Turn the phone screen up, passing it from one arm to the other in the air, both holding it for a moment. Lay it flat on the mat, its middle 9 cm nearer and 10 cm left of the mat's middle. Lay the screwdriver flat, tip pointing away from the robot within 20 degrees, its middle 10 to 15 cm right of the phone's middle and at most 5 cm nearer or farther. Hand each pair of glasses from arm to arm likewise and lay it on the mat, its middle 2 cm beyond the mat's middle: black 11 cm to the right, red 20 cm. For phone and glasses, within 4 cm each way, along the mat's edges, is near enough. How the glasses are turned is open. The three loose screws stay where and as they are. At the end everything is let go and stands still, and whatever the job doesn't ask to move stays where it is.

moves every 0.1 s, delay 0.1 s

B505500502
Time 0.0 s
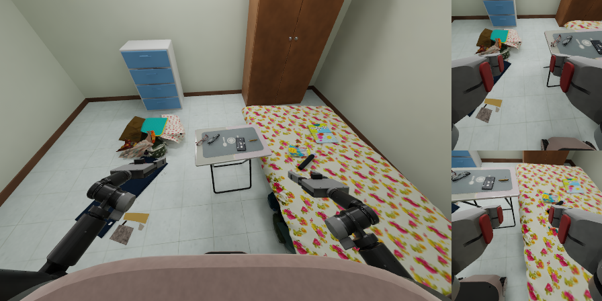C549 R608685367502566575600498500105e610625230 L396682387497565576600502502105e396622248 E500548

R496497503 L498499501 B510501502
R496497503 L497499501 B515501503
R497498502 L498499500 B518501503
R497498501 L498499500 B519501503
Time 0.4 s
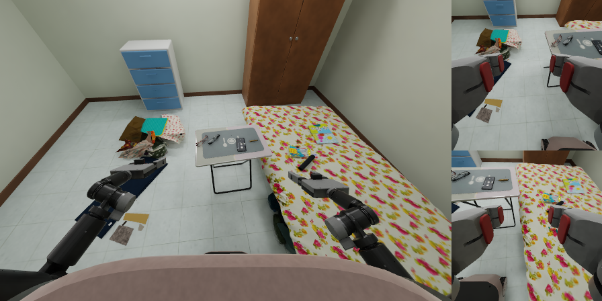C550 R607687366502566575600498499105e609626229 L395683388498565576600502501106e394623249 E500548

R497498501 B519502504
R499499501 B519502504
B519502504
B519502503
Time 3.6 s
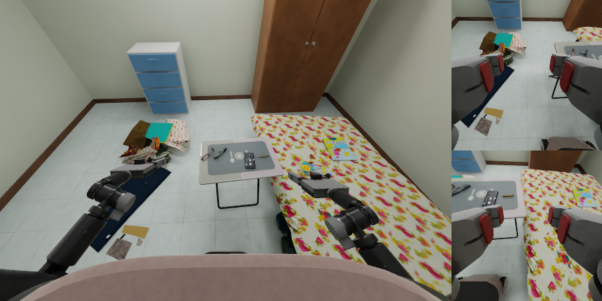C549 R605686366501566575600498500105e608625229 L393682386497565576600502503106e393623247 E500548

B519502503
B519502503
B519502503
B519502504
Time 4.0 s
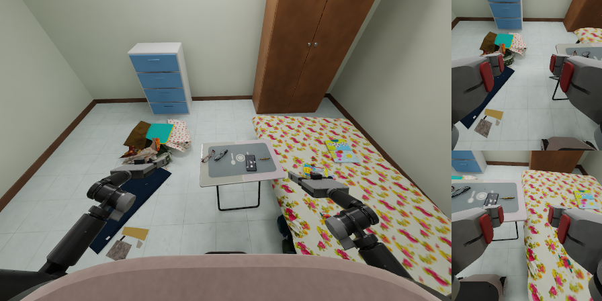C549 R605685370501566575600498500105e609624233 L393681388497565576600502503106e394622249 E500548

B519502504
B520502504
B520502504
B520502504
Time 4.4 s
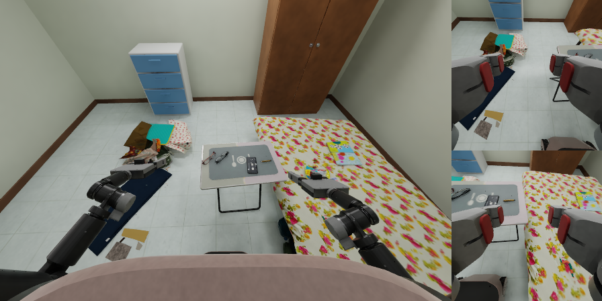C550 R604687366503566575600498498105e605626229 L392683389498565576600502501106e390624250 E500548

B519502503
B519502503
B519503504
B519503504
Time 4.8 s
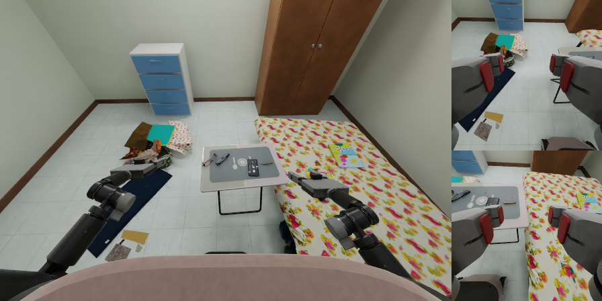C550 R605688366502566575600498499105e607626229 L393684387498565576600502502106e393624248 E500548

B519503504
B519502504
B519502503
B519502503
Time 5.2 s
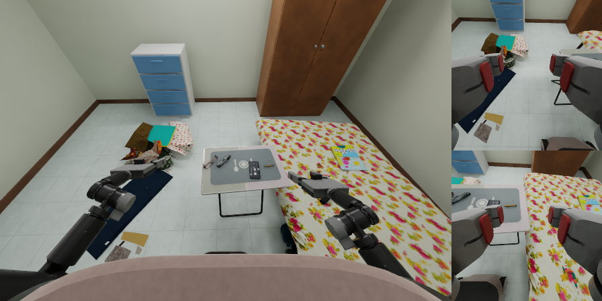C549 R608684365501566575600498500105e611622228 L395680383497565576600502503106e396620245 E500548

B519502503
B519502504
B519502504
B519502504
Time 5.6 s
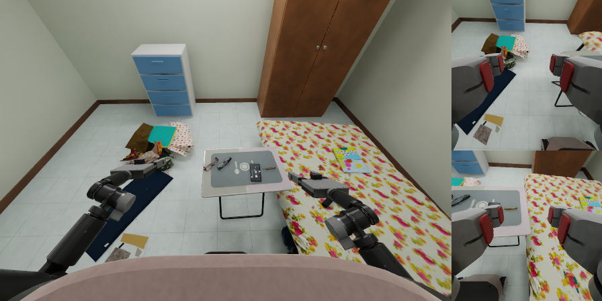C549 R606685368501566575600498500105e609624231 L393681386497565576600502503106e394621248 E500548

B520502504
B520502504
B520502503
B519502503
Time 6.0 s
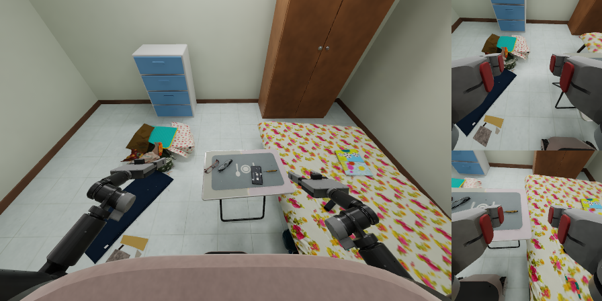C549 R605687370501566575600498500105e607625233 L392683389497565576600502502106e392623250 E500548

B519502503
B519503504
B519503504
B519503504
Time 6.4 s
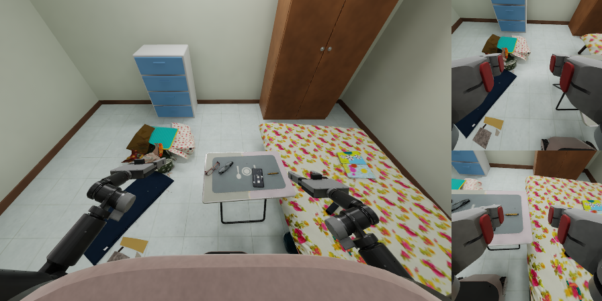C549 R606687369501566575600498500105e609626232 L393683388497565576600502503106e394624249 E500548

B519502504
B519502503
B519502503
B519502503
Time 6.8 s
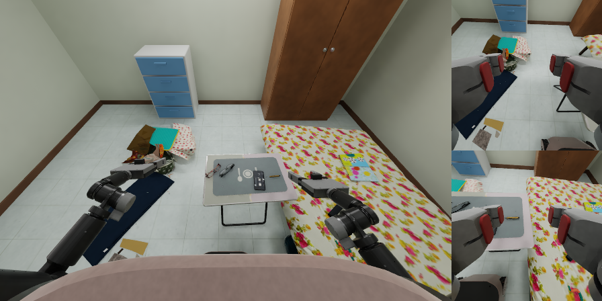C550 R607688369501566575600498500105e610627232 L395684388497565576600502503106e395625249 E500548

B519502504
B519502504
B520502504
B520502504
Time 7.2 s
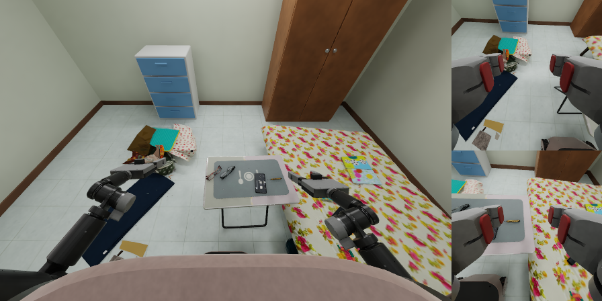C549 R604684370501566575600498500105e607623233 L392680389497565576600502503106e392620251 E500548

B520502503
B519502503
B519502504
B519502504
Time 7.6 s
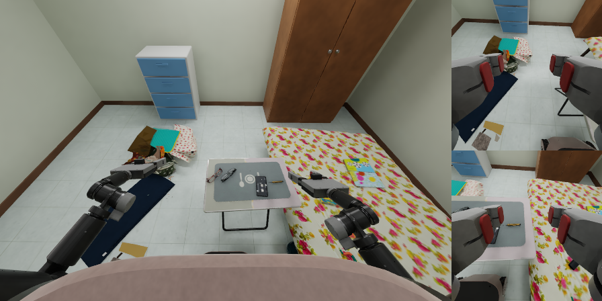C550 R607684371501566575600498500105e610622234 L394680389497565576600502503106e395620250 E500548

B519502504
B519502504
B519502503
B519502503
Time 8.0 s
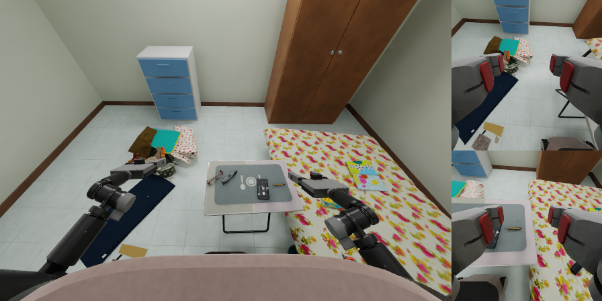C549 R607686363502566575600498499105e609625225 L395683384498565576600502501106e394623245 E500548

B519503504
B519503504
B520503504
B520502504
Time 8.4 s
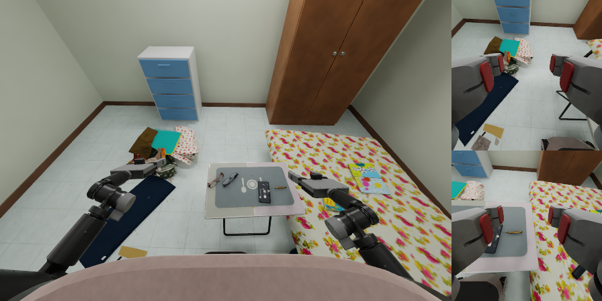C549 R606684366503566575600498498105e607623229 L394681389498565576600502501106e392621250 E500548

B520502503
B519502503
B519502503
B519502504
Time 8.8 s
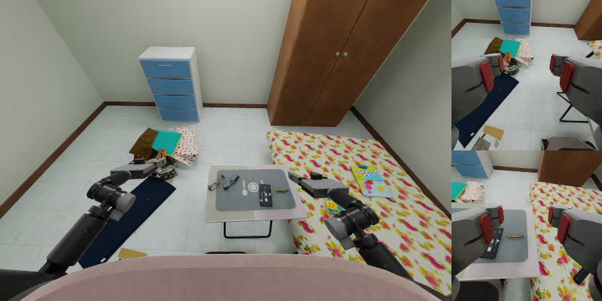C550 R607684364502566575600498498105e608623227 L395680386498565576600502501106e393621247 E500548

B519502504
B519502504
B519502504
B519502503
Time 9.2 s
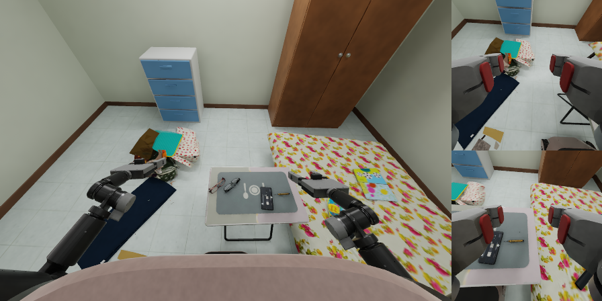C549 R604681370501566575600498500105e607620233 L392678389497565576600502503106e392618250 E500548

B519502503
B520502503
B520502504
B520502504
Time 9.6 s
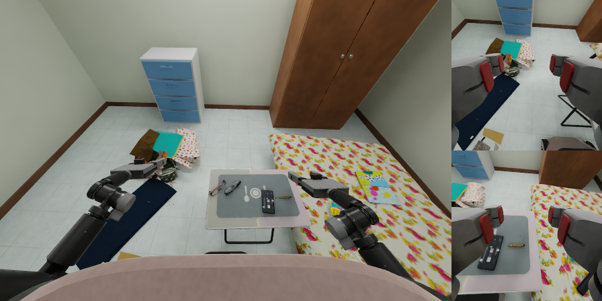C549 R606687367502566575600498500105e609626230 L394684386497565576600502502106e394624247 E500548

B519502504
B519502504
B519502503
B519502503
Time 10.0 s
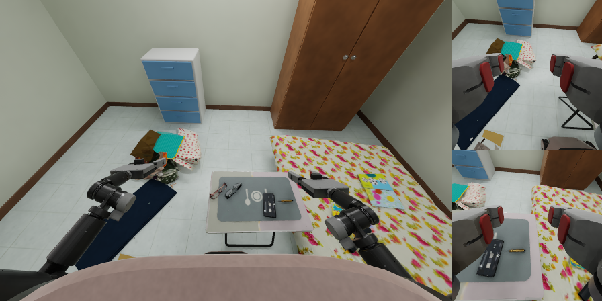C549 R604689366501566575600498500105e607628229 L392685385497565576600502503106e392625247 E500548

B519502504
B519502504
B519502504
B519502504
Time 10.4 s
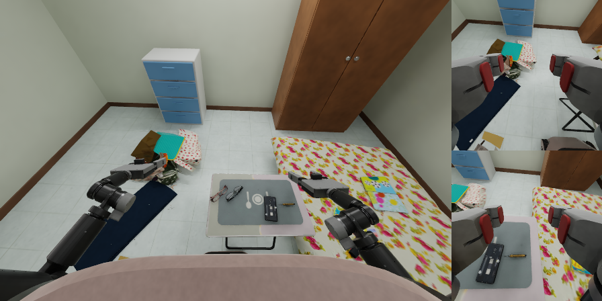C549 R605686368502566575600498499105e608625230 L393682388497565576600502502106e393623249 E500548

B520502503
B520502503
B515502502
B510502502
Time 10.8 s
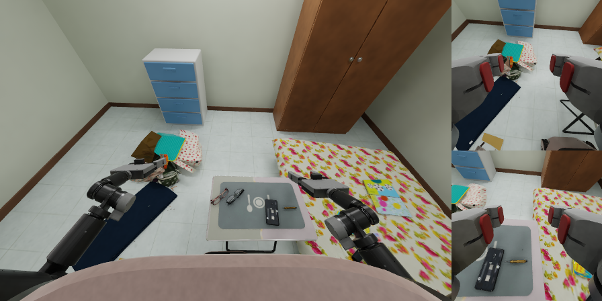C549 R606684366502566575600498498105e607623229 L394680388498565576600502501106e392621249 E500548

hold
hold
hold
hold
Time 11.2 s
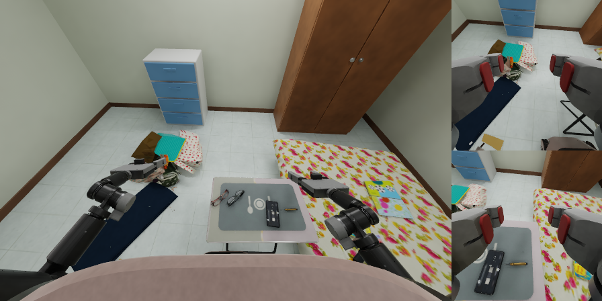C549 R606684366502566575600498498105e607624228 L394680387498565576600502501106e392622249 E500548

hold
R500507500e500507500 L500507500e500507500
R500514500e500514500 L500514500e500514500
R500517500e500518500 L500517500e500518500
R500517500e500518500 L500517500e500518500
R500518500e500518500 L500518500e500518500
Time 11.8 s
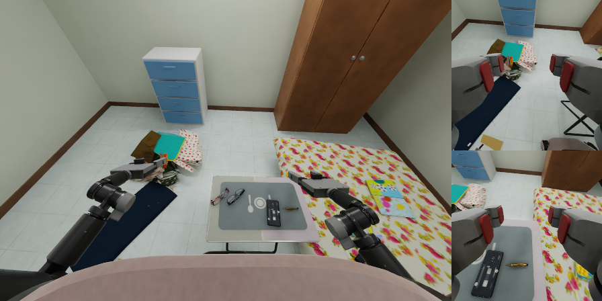C549 R607687366502566575600498499105e609626228 L395683386497565576600502502106e394624247 E500548

R500518500e500518500 L500518500e500518500
R500518500e500517500 L500518500e500518500
R500518500e500517500 L500518500e500517500
R500518500e500517500 L500518500e500518500
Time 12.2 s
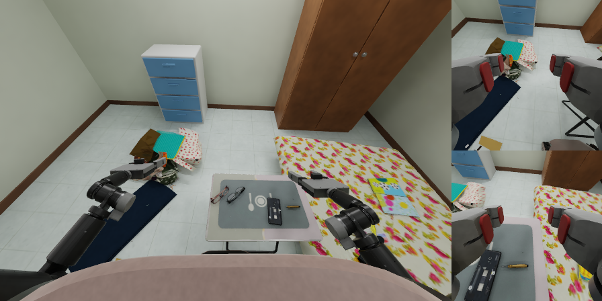C550 R610688363502566575600498499105e613627226 L398684383497565576600502502106e398625244 E500548

R500517500e500518500 L500518499e500518500
R499518500e500518500 L500518499e500518500
R500518500e500518500 L500518500e500518500
R500518500e500518500 L500518500e500518500
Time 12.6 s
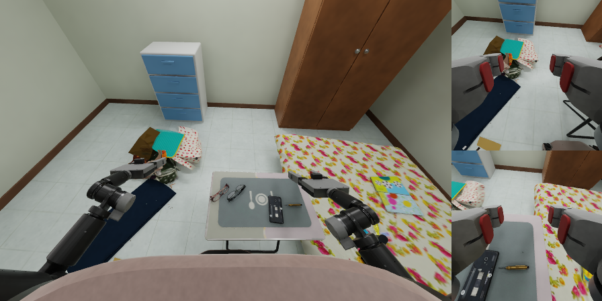C550 R608684365502566575600498499105e609623227 L396680386498565576600502502106e395621247 E500548

R500518500e500518500 L500518500e500518500
R500518500e500517500 L500518500e500517500
R500517500e500517500 L500518500e500517500
R500517500e500518500 L500518500e500518500
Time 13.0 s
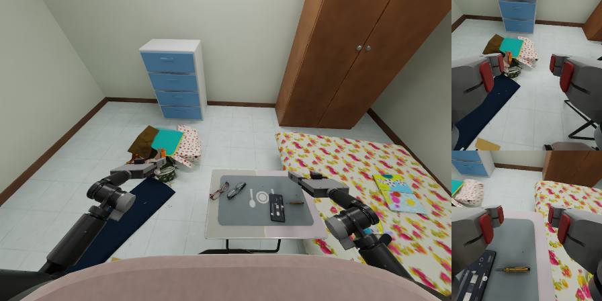C549 R602683368502566575600498499105e604622230 L390679389498565576600502502106e389620250 E500548

R500512500e500512500 L499512500e500512500
R500506500e500506500 L499506500e500506500
R500503500e500503500 L500502500e500503500
R500503500e500504500 L500502500e500504500
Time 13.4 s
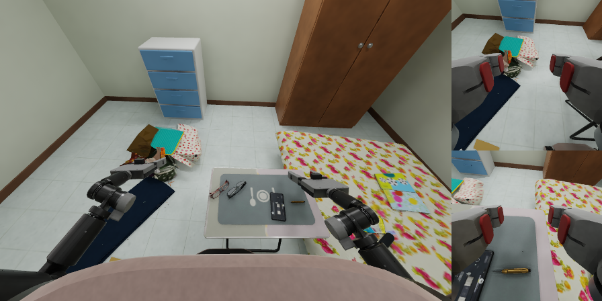C549 R606688364502566575600498499105e609627226 L395685385498565576600502502106e394625246 E500548

R500503500e500505501 L500503500e500505500
R500503500e500506501 L500503500e500506500
R500503500e500505500 L500503500e500505500
R500502500e501503500 L500503499e500503500
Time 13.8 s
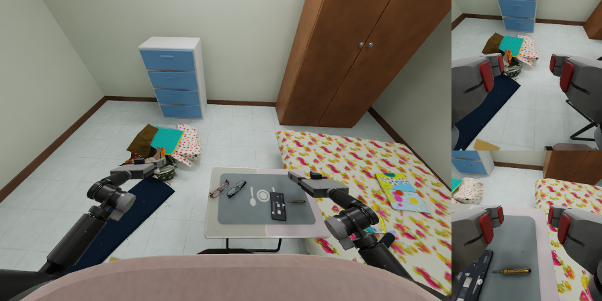C549 R607688364502566575600499499105e609627226 L395685385497565576600502502106e394625246 E500548

R500503500e501504501 L500503500e500504500
R500503500e500505500 L500503500e500505500
R500503500e500506501 L500503500e500506500
R500503501e500505500 L500503500e500505500
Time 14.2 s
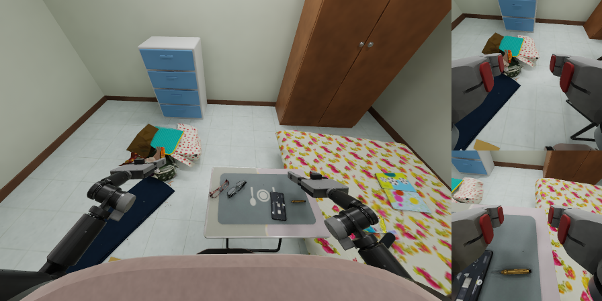C549 R607689364502566575600499499105e609627226 L394685385497565576600502502106e394625246 E500548

R500503500e500504500 L499503499e499504500
R500503500e500505500 L499503499e499505500
R500503500e500506500 L500503500e500506501
R500503500e500504500 L500503500e500504500
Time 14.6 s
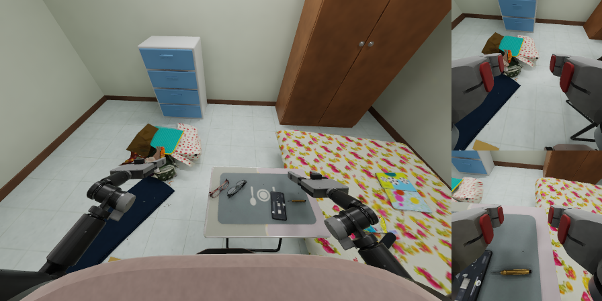C549 R604684365502566575600499499105e607622228 L392679385497564576600502502106e392620246 E500548

Re501502500 Le500502500
Re500502500 Le500502500
Re500502500 Le500502501
Re500502500 Le500502501
Re500502500 Le500502501
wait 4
R499500500499501499500 L504500498499500497500
R498500500 L507500495499499493500
R495499499499503499500e500501504 L514497489497499486500
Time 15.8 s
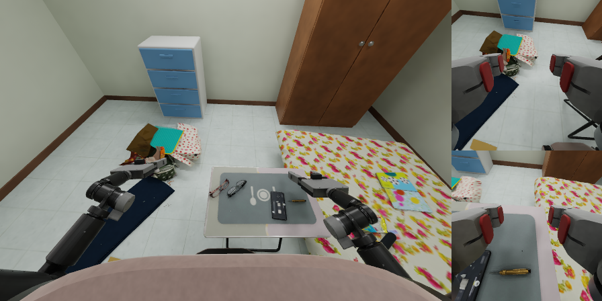C549 R604683365503567574600498498105e605622229 L394680385499565576600498502106e391620246 E500548

R494499496498505497500e495502506 L521496483495499481500
R490498494499506496500 L528489478492498475500
R487498492500507496500 L534487472489498470500
R483499488501507497500 L537480469487498468500
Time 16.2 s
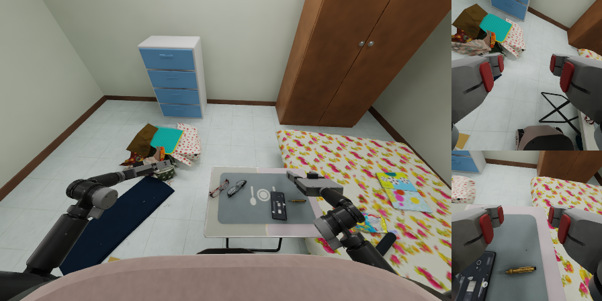C549 R601682364513567573599493490105e598623228 L407677374524570567592461508106e383618246 E500548

R480499485501508497500 L539475468484498468500
R479501480503507497500 L539469468481499470500
R478501478505506498500e484496475 L538466467479499472500
R479503474506504498500e497496472 L537462468477498474500
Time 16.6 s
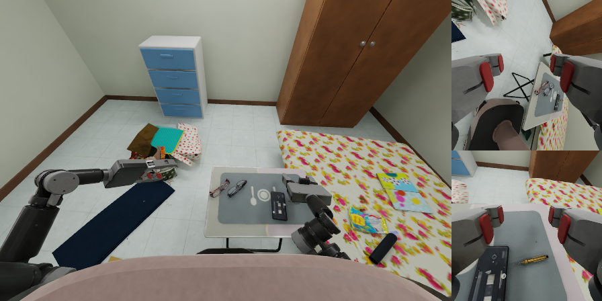C549 R593681357522563575597490480105e586622222 L422667360552569551568431524106e375613251 E500548

R478502474508502498500 L537460468476498475500
R479504471509500499500 L537458468475498476500
R479504471509499500500 L537458467473499476500
R481505469509498500500 L537458467473499477500
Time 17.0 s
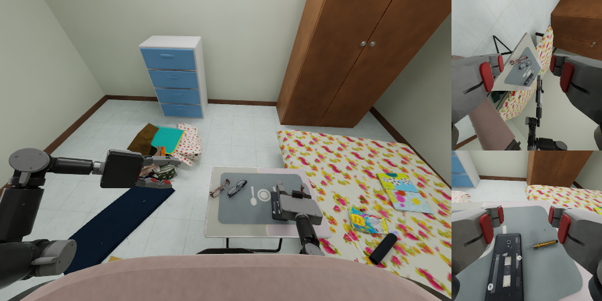C549 R583683344524552582597494476105e589619210 L441648343578557524536427558106e372607261 E500548

R480504469509497500500 L536457466473498478500
R481504470509496500500 L535458466472499479500
R481503472509496501500 L535459467472499478500
R483503475508496501500 L533461470473499477500
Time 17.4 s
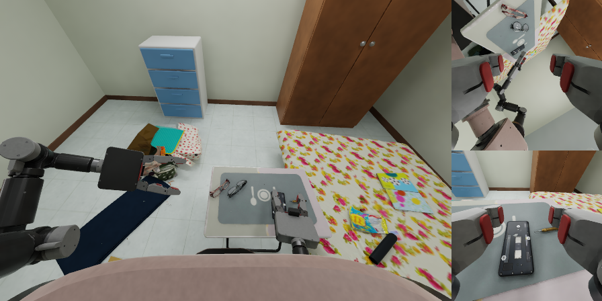C549 R576685333520542589598498479105e596618205 L454632331592539509515446583106e374605265 E500548

R484503478507496501500 L530464473473499477500
R487502483506496501500 L526468478474499477500
R490501487505497501500 L524472481475500476500
R494499492504498500500 L520479486479500479500
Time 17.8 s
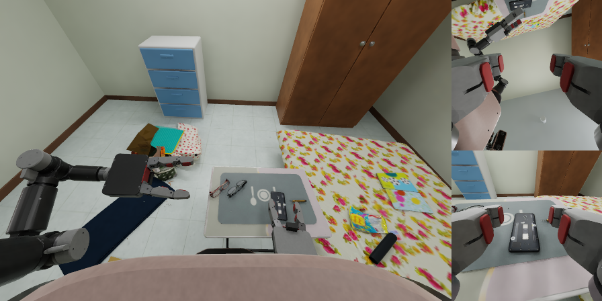C549 R570687323513534593599502485105e600619205 L468615319600502501500485599106e381610261 E500548

R495499495503498500500 L516484490483500483500
R497498499 L510490494488500489500
R499497501 L506494497493500493500
R499496501 L503497498497500497500
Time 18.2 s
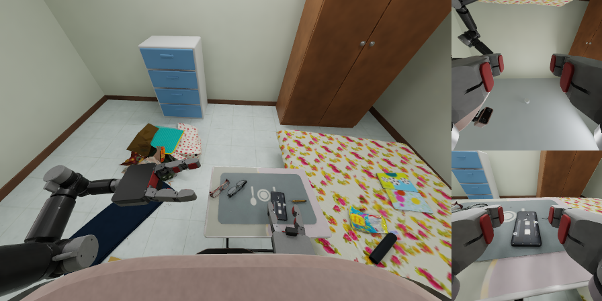C549 R569688321511532594599503487105e600619206 L473610316599484502498503600106e386613258 E500548

R499497501
R499497502
R499496502
R499498501
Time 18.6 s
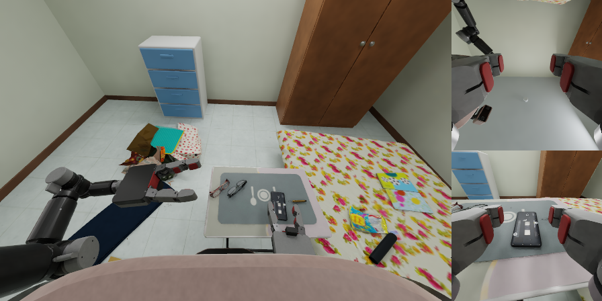C549 R569688321511532594599503487105e600619206 L473610316599483502498504600106e386613258 E500548

hold
hold
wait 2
R501502500500501500496
R501504500
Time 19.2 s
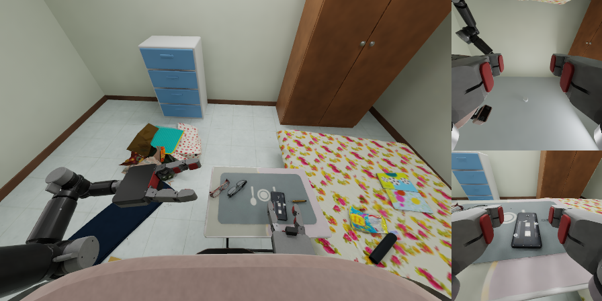C549 R568688321512532594599503487097e600619207 L473610316599483502498504600106e386613258 E500548

R501509500
R502514500499500501500
R501516501
R501516501
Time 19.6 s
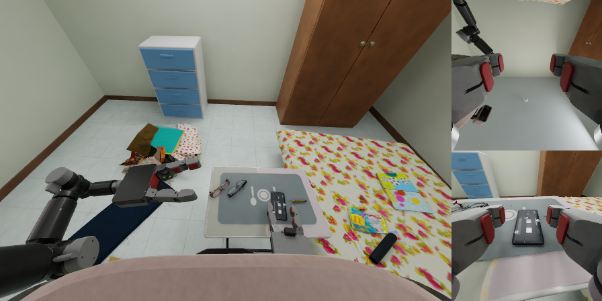C549 R568693321511532594599504487098e598620209 L473610316599483502498504600106e386613258 E500548

R501512501
R500508500
R500504500
hold
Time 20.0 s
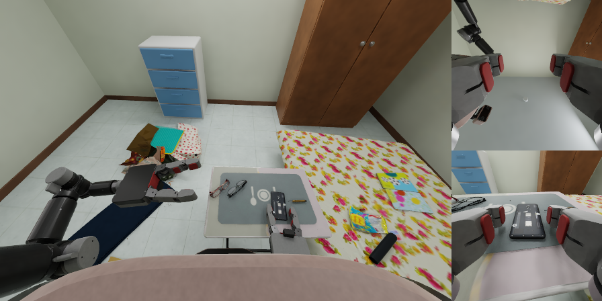C549 R568696321511533594599504487098e597621212 L473610316599483502498504600106e386613258 E500548

hold
hold
R502502500500501500491
R504504501500502500491
R503504501
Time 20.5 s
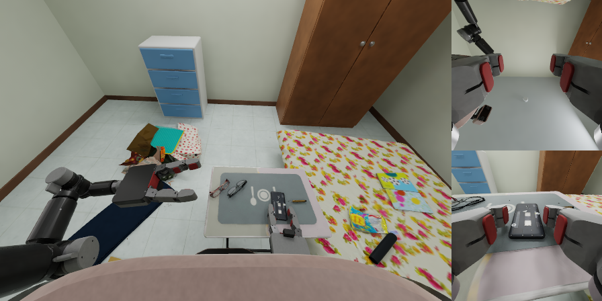C549 R569697321513532594599504485090e596621213 L473610316599483502498504600106e386613258 E500548

R501504500
R500504500500500500494
R500503500500500500491
hold
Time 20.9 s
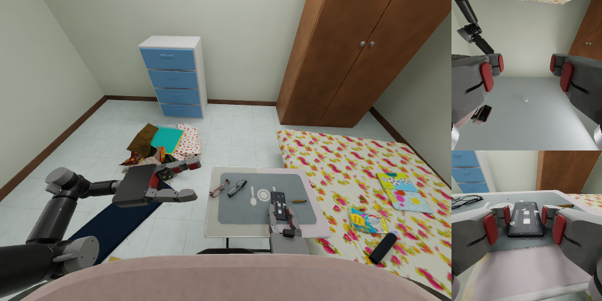C549 R569698321513532594599504485081e595622215 L473610316599483502498504600106e386613258 E500548

R500501500500500500495
R500501501500500500495
hold
R500501502500500500505
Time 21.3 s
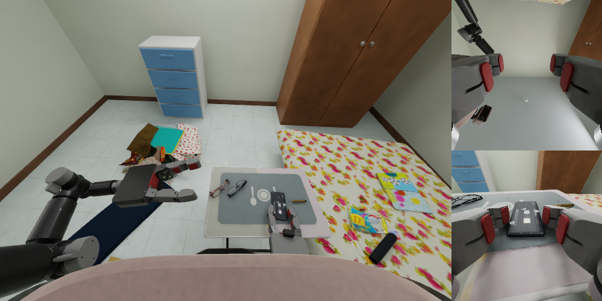C549 R570699322513532594599504485071e595622215 L473610316599483502498504600106e386613258 E500548

R501501503
R501501504
R500501504500500500496
R500501503500500500489
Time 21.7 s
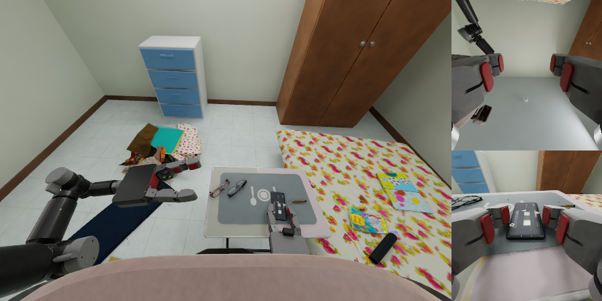C549 R569698324513531594599504485057e595622216 L473610316599483502498504600106e386613258 E500548

R501502502
R501501502500500500477
R500501502500500500473
R500501500500500500516
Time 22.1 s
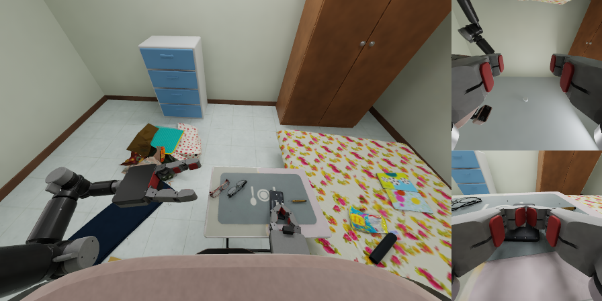C549 R569698325513531594599504485016e595622217 L473610316599483502498504600106e386613258 E500548

R501498500
R501490500
R500484500
R501480499
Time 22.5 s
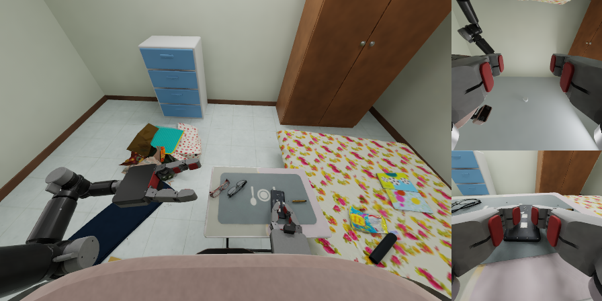C549 R571694325514531594599504484025e597621213 L473610316599483502498504600106e386613258 E500548

R500478499
R500483499500500500505
R500488499
R501495500
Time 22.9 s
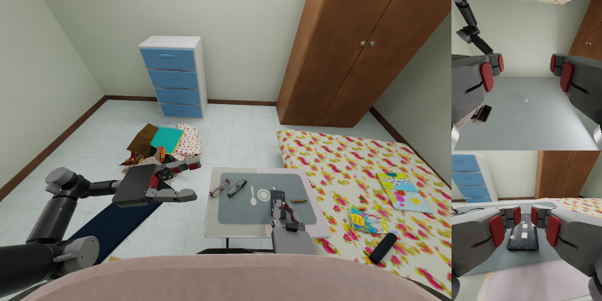C549 R571686325514531594599504484021e600620208 L473610316599483502498504600106e386613258 E500548

hold
R500501500500500500505
hold
hold
